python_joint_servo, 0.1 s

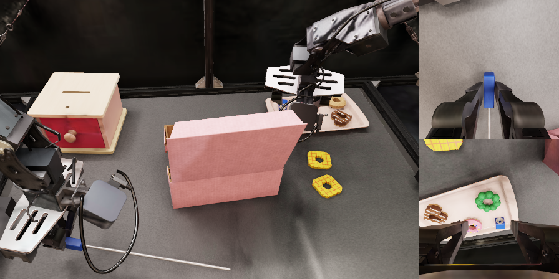R joints -31 11 26 -33 50 -85, 278 -186 68, 42 -11 -90, 26 96 0, 62. L joints -6 -15 54 2 51 8, -19 258 56, 0 -1 -100, 97 -25 0, 14. Camera -314 55 530, 73 -6 -69, -8 -100 0
right.servo_j([-0.541, 0.187, 0.450, -0.578, 0.874, -1.490])
right.gripper.move(0.062)
left.servo_j([-0.097, -0.270, 0.940, 0.036, 0.895, 0.147])
left.gripper.move(0.014)

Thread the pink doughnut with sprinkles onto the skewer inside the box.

right.gripper.move(0.063)
left.servo_j([0.075, -0.354, 0.998, 0.039, 0.934, 0.351])
left.gripper.move(0.000)
